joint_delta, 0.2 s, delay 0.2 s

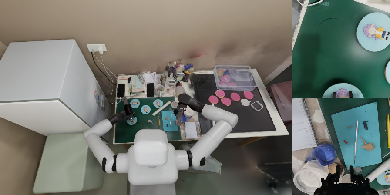R joints 106 51 -127 -99 -8 -27 60, 396 -255 130, 1 1 -100, 28 96 1, 21. L joints -56 39 77 -93 -143 16 80, 424 164 51, 14 4 -99, 33 -94 1, 27. Camera -90 19 1364, 48 -1 -88, -6 -100 -2

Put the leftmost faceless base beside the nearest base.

R500500500500500500500499 L513538543372520489500496
